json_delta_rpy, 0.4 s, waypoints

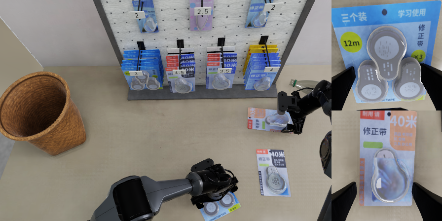R 464 -330 27, 5 27 -96, 99 -10 2, 88. L 172 -55 15, 0 0 -100, 48 -88 0, 99. Camera 4 -2 927, 48 13 -87, 8 -99 -11

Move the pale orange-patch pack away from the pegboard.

{"right": {"position": {"x": 0.6, "y": -0.8, "z": -7.1}, "rotation": {"roll": 0.0, "pitch": 0.2, "yaw": -0.1}, "grip": 0.87}, "left": {"position": {"x": 0.9, "y": 0.1, "z": -0.3}, "rotation": {"roll": -0.4, "pitch": -0.2, "yaw": 0.1}, "grip": 1.00}}
